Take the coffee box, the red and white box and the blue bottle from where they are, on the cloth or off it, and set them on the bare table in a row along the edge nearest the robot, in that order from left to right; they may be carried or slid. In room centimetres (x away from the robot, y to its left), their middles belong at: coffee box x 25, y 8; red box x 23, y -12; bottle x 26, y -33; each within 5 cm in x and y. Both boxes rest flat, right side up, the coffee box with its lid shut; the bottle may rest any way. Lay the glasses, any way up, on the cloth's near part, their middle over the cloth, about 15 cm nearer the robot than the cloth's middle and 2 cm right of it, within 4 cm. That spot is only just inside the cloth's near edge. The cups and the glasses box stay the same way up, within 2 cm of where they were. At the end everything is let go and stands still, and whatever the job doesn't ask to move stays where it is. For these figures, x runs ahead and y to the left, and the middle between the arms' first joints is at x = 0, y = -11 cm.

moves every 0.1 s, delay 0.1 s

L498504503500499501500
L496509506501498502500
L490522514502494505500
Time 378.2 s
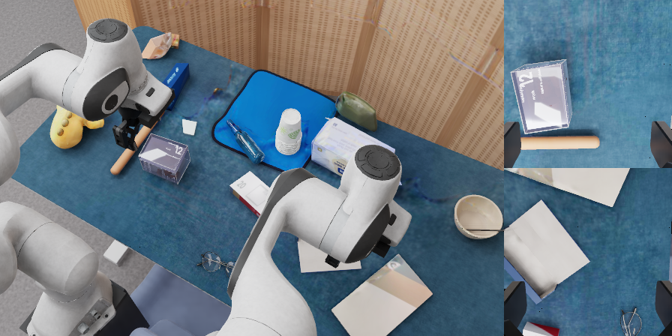C559 R554750355501600501447501415085e491669253 L445751421503600502452503413085e385668317

L484535522503490507500
L476556533505485511500
L471570540506482514500
L468581545506480516500
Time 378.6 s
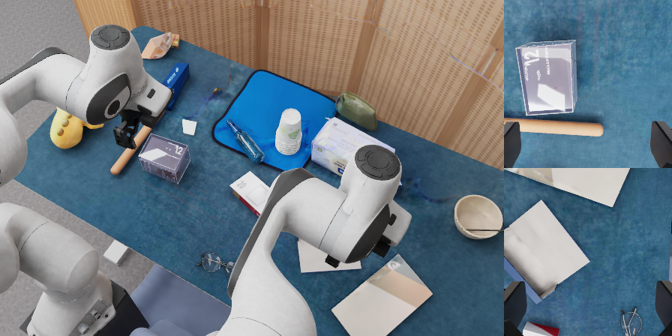C559 R554750355501600501447501415085e491669253 L439761429495599509463507407085e390666322

L468585547507480516500
L470583546507481515500
L473579543506482513500
L480566534505486509500
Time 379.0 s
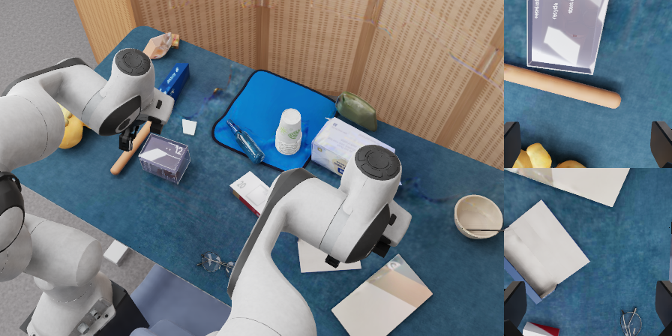C559 R554750355501600501447501415085e491669253 L428783442476596517481512403085e402661338

L487554528504488506500
L495539520502492504500
L499529514502494503500
L502518509501497501500
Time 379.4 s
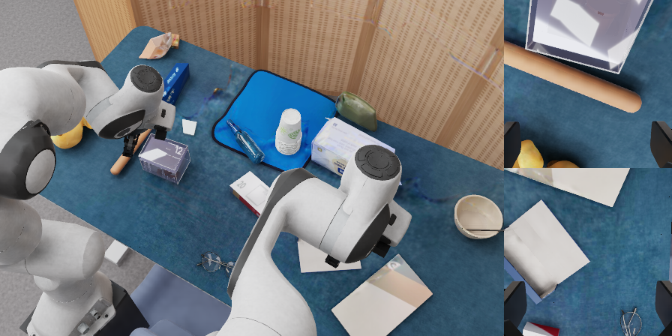C559 R554750355501600501447501415085e491669253 L424796447469594517490515402085e407660355

L502511506
L501507505
L500506505
L500506504
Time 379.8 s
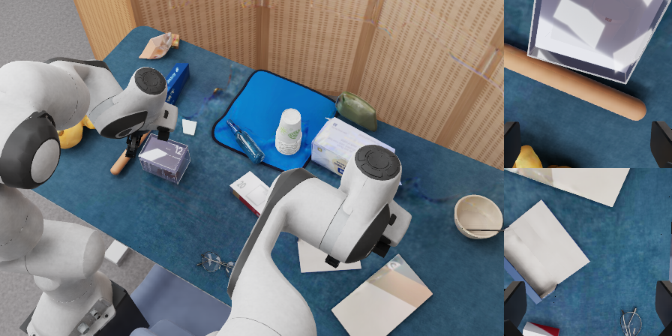C559 R554750355501600501447501415085e491669253 L425797448469593517491515402085e408661358

L500506504
L501506503
L501506502
L501504501
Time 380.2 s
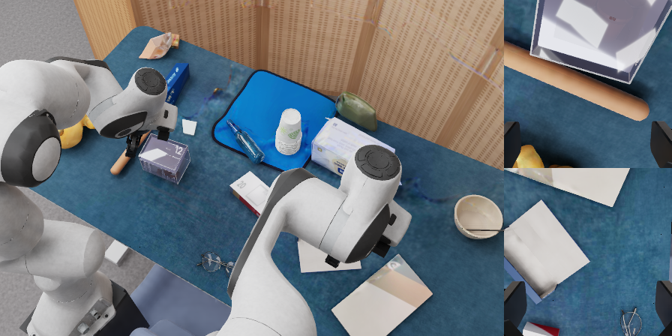C559 R554750355501600501447501415085e491669253 L425798449469593517491515402085e408661359

L501502501
hold
hold
hold
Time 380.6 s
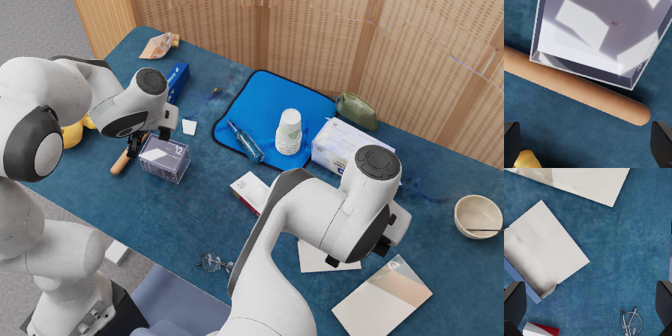C559 R554750355501600501447501415085e491669253 L425799449469593517491515401085e408661361

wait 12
L498509499
L496520499500499501500
L497531499
L499542498
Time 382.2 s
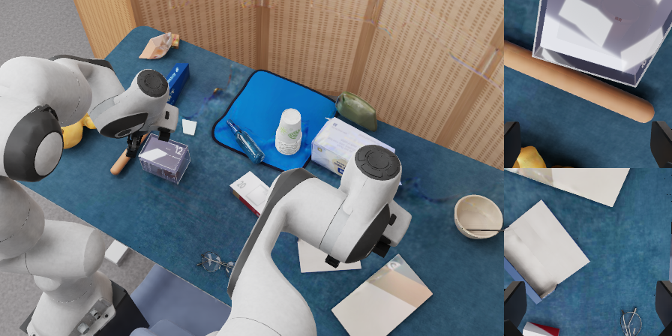C559 R554750355501600501447501415085e491669253 L424800449466592519491517402085e408662363

L502545499498499498500
L503545500497499497500
L504536505497499498500
L504528510498499498500
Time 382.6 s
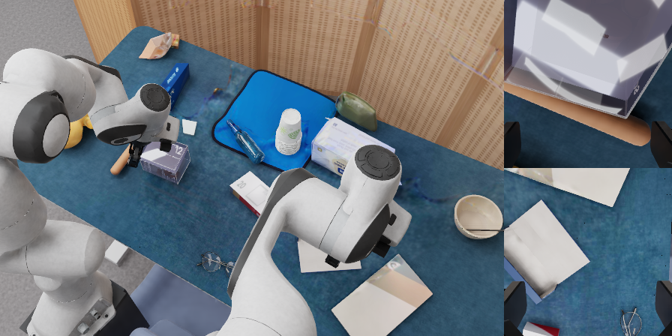C559 R554750355501600501447501415085e491669253 L424811447467593518491516402085e409664371

L504518512
L503513510
L502509507
L502508505
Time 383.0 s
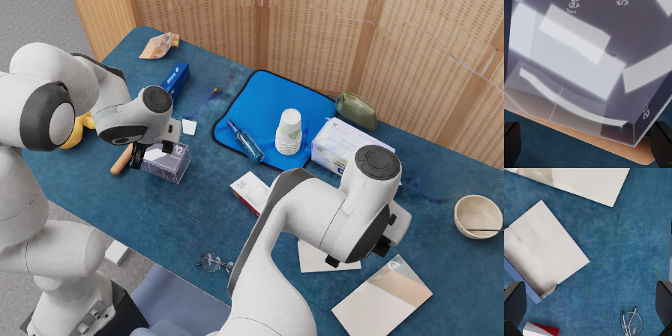C559 R554750355501600501447501415085e491669253 L424813449467593518492516402085e409665376

L502508505
L501508504
L501508504
L501507503
L502504502
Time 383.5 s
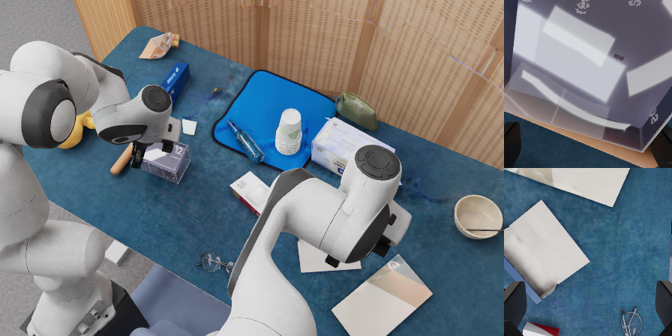C559 R554750355501600501447501415085e491669253 L424815450468593517492516402085e409666378

L502502501
hold
L501498499
L501497499
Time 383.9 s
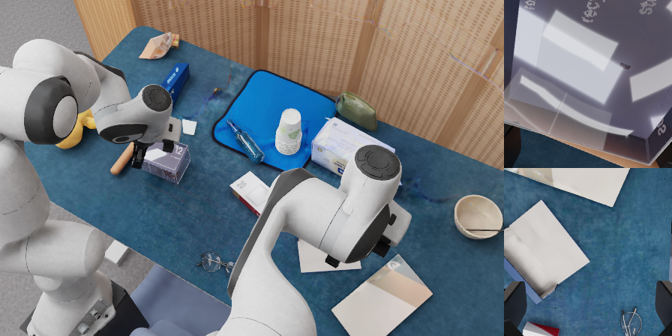C559 R554750355501600501447501415085e491669253 L425816451468593517492515401085e409667379

L500497499
L499497499
L498497499
L498497499
L499497499
L499497499
L499497499
L499497499
L499497499
L499498499
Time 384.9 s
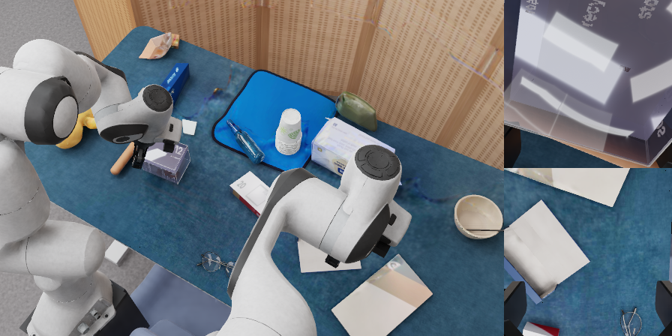C559 R554750355501600501447501415085e491669253 L425816451468593517492515401085e409667379

L499498498
L499499498
L499500497
L499500497
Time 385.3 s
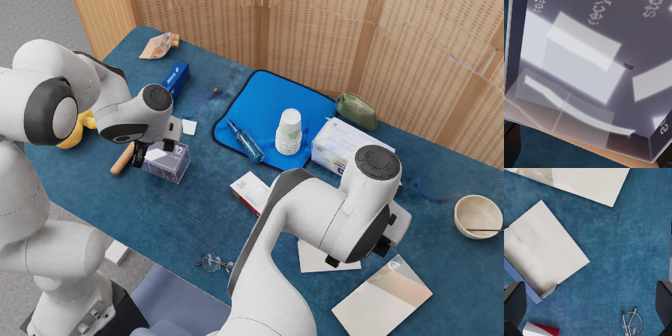C559 R554750355501600501447501415085e491669253 L425815451468593517492516402085e409666379

L499500497
L499500498
hold
hold
hold
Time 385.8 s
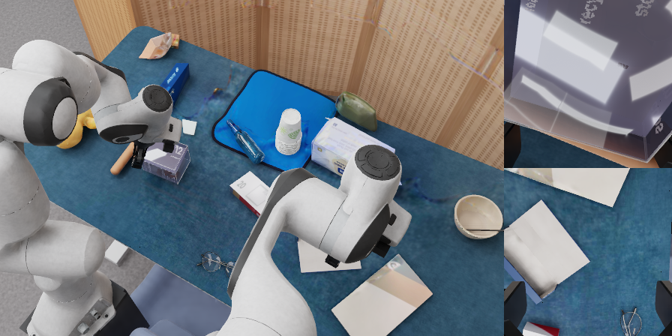C559 R554750355501600501447501415085e491669253 L425815450468593517492516402085e409666379

hold
L501500502
L502500504
L503500505499501500500
L504501507499502501500
L506501509498505501500
L508501510497509501500
L509502511496512502500
L510503511495514502500
L511504511494516502500
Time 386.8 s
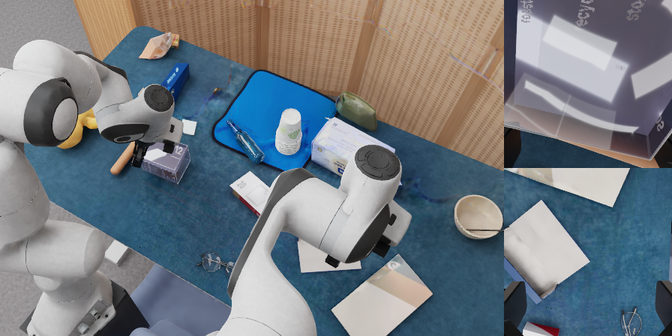C559 R554750355501600501447501415085e491669253 L426815451468593518482513402085e410666378

L512506510494516503500
L513507509494516503500
L514508508494515503500
L517509506494514502500
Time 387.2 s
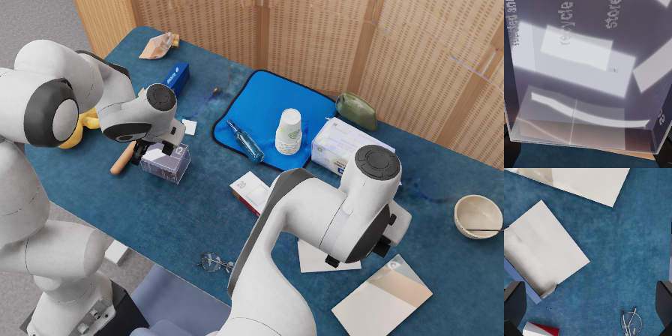C559 R554750355501600501447501415085e491669253 L428814452468593519467508406085e410666378

L519510504495512502500
L520511502496508501500
L520512501497505500500
L519512501497503500500
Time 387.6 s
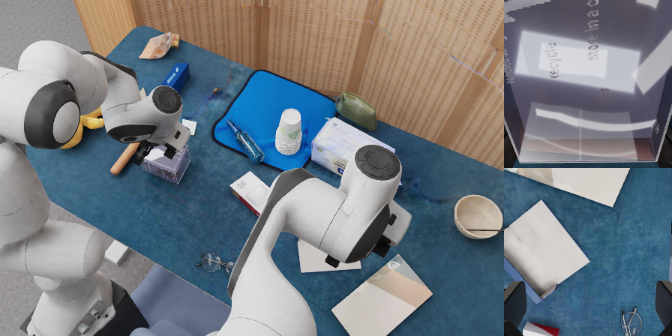C559 R554750355501600501447501415085e491669253 L432814451468593520458506409085e411666378

L517512500497502500500
L513511502497501500500
L511511503
L509511504
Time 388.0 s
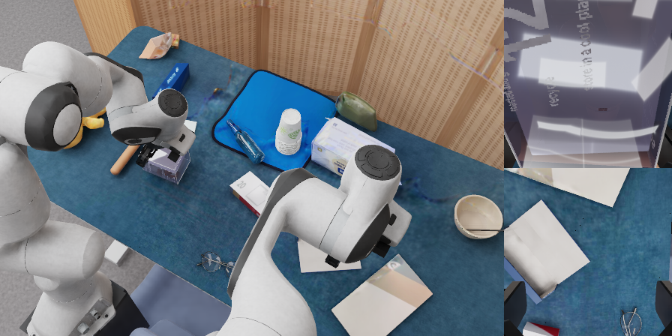C559 R554750355501600501447501415085e491669253 L434814450468593521456505410085e412666378

L508511505497499499500
L508511505497499499500
L508511505497499499500
L507511505
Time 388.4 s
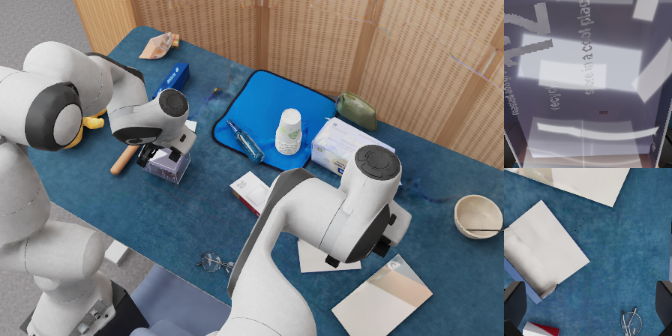C559 R554750355501600501447501415085e491669253 L435815450468593520457505410085e412667379

L505509504
L502506503
L500502502
L498499501
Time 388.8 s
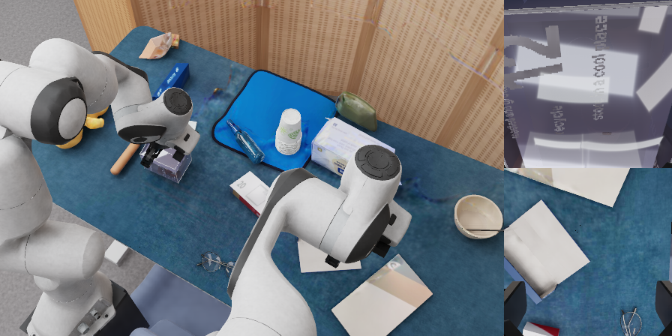C559 R554750355501600501447501415085e491669253 L437818451469593518457503410085e413668382

L498497500
L498496500
L498496499
L499497499
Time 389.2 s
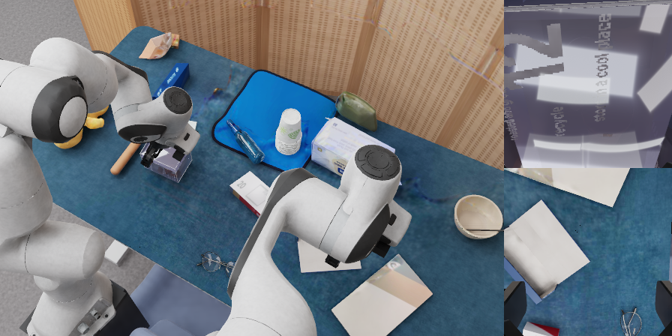C559 R554750355501600501447501415085e491669253 L437818451469593517457502410085e413669383

L499497499
L499497499
L499497499
L499497499
L499497499
L499497499
L499498498
L499499498
L499500497
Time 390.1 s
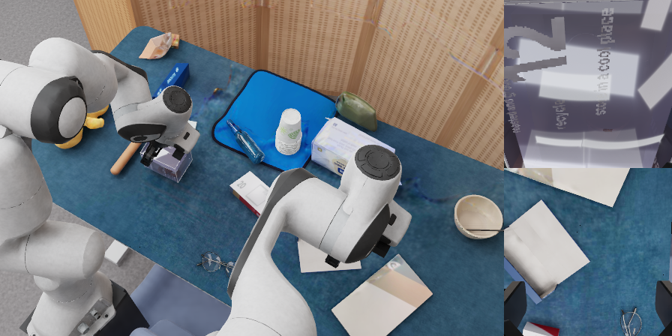C559 R554750355501600501447501415085e491669253 L437817452469593518457503410085e412668382

L499500497
L499500497
hold
hold
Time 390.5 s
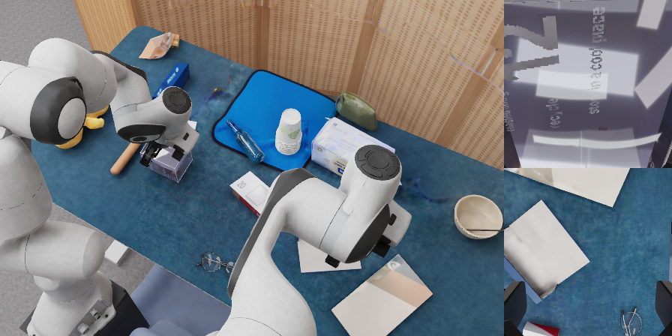C559 R554750355501600501447501415085e491669253 L436817451469593518457503410085e412668382

hold
hold
hold
L501501500500500500460
L501501500500500500460
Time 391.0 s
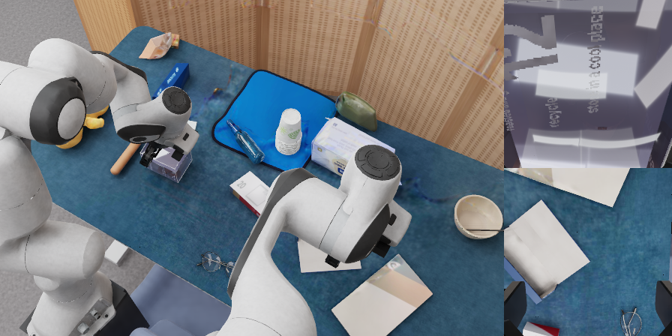C559 R554750355501600501447501415085e491669253 L436817451469593518457503410084e412668382

L501501500500500500460
L500502500500500500460
L501501501500500499460
L501501502501500499460
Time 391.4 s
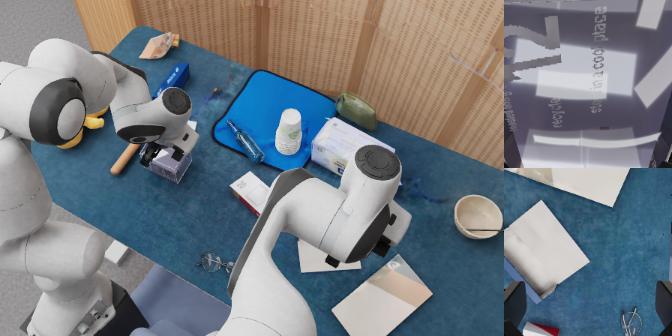C559 R554750355501600501447501415085e491669253 L436817450469593518456503410080e412668381

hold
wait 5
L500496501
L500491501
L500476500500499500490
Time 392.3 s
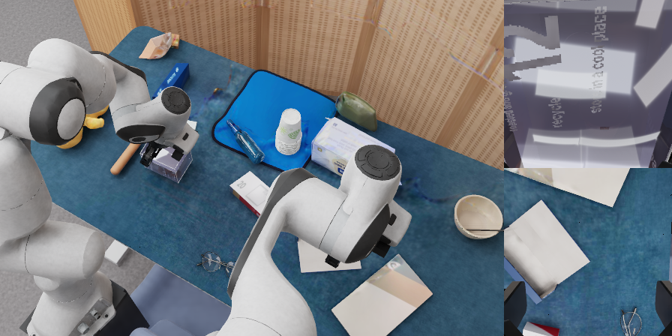C559 R554750355501600501447501415085e491669253 L437817451470593519457504410080e412667380

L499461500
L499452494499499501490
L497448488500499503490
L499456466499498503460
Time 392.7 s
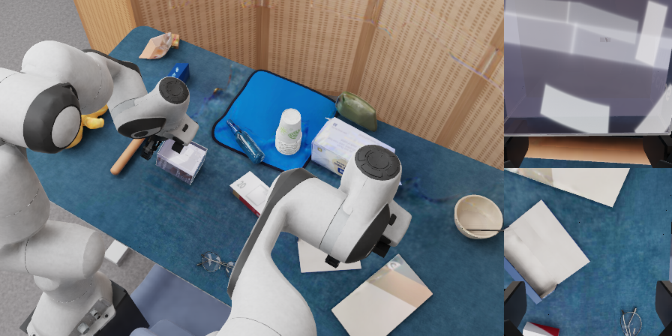C559 R554750355501600501447501415085e491669253 L438807453471594518458505409063e412665373

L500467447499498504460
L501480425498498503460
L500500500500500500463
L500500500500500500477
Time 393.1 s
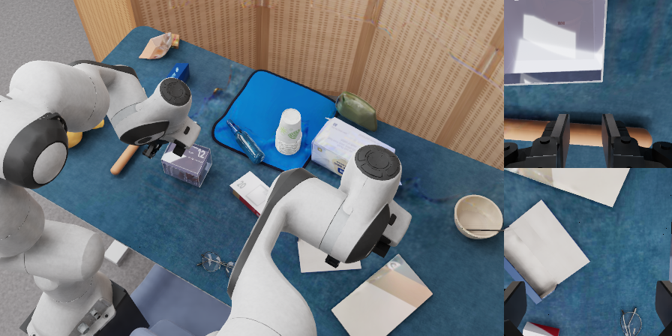C559 R554750355501600501447501415085e491669253 L440800440470594518459505409011e411661360

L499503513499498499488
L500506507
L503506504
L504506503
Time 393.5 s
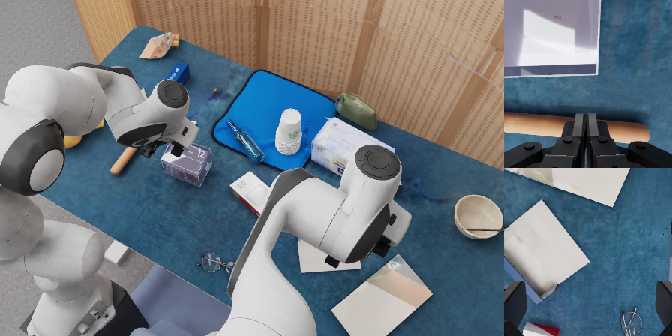C559 R554750355501600501447501415085e491669253 L439799442471594519460506408001e411661358

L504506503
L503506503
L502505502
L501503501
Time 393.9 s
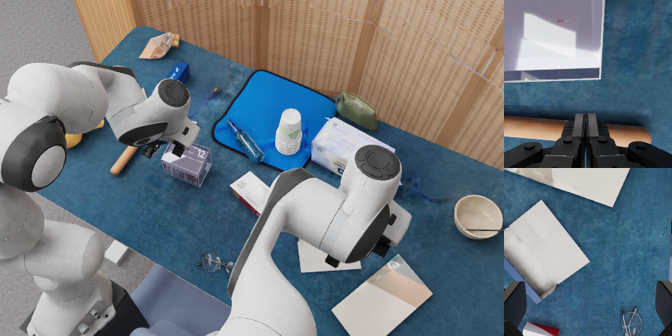C559 R554750355501600501447501415085e491669253 L439800443471594518461505408001e411661360

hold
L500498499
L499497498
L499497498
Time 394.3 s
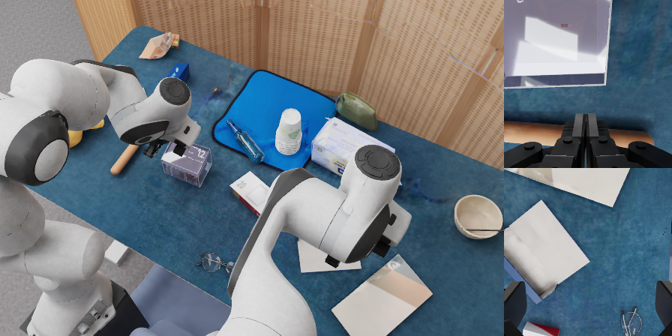C559 R554750355501600501447501415085e491669253 L440801444471594517461505408001e411662362

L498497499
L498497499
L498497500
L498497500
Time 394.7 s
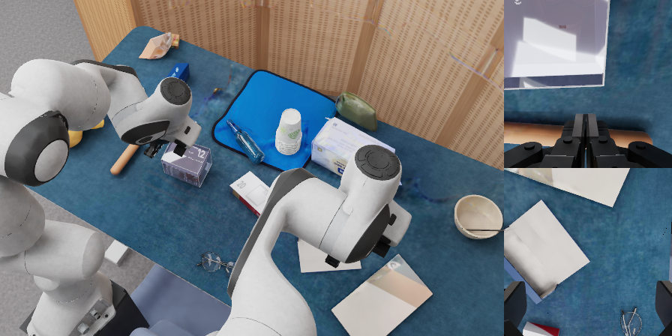C559 R554750355501600501447501415085e491669253 L440801443471594516461504408001e411662362

L498497499501500501540
L498497498501500501540
L499497499501501500540
L499497499501501500540
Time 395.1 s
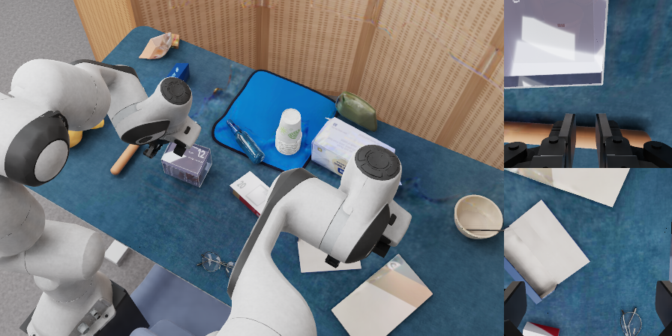C559 R554750355501600501447501415085e491669253 L440801443470594516461504408028e411662362

L499499500502498500540
L499500501502495499540
L500504504504488499531
L502507507505482498518
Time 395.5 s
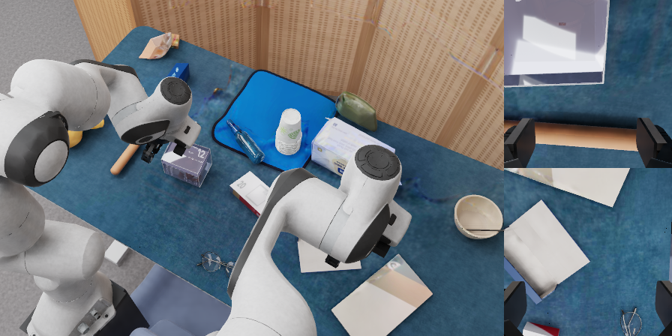C559 R554750355501600501447501415085e491669253 L439801444470594516463505407080e411662362

L503511509506478498505
L505515511506477498500
L505517511505481499500
L505518511503485499500
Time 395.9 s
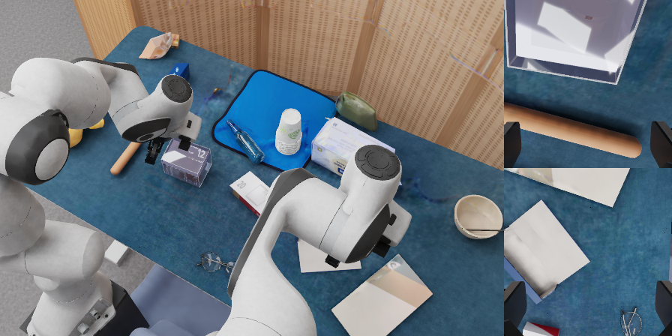C559 R554750355501600501447501415085e491669253 L440801445469594516484512402084e412662364

L504528509502491500500
L503538507501495500500
L503543506500497500500
L505546506
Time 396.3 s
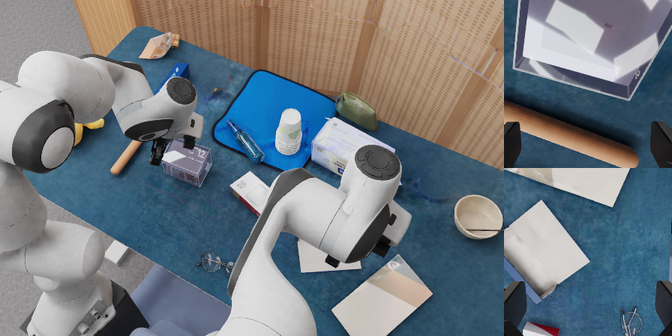C559 R554750355501600501447501415085e491669253 L439807446467593515491513401084e412664370

L507539509
L508532511
L508523510
L507516508
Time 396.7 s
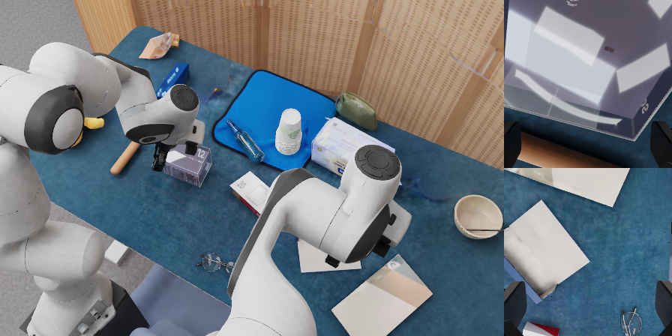C559 R554750355501600501447501415085e491669253 L440814447467593513492511401084e413667378

L506512506
L505511505
L504511504
L504511504
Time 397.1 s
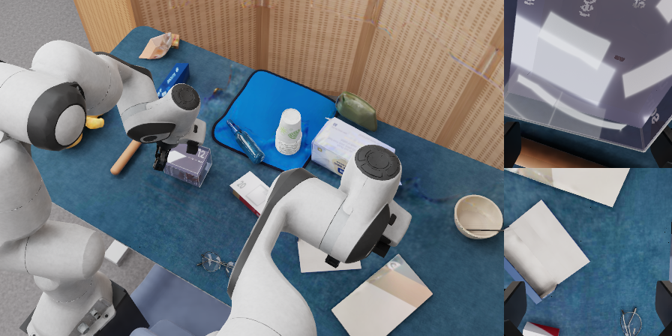C559 R554750355501600501447501415085e491669253 L440815448467593514492512401084e414667380

L504510502
L504508501
L503505501
L502502501
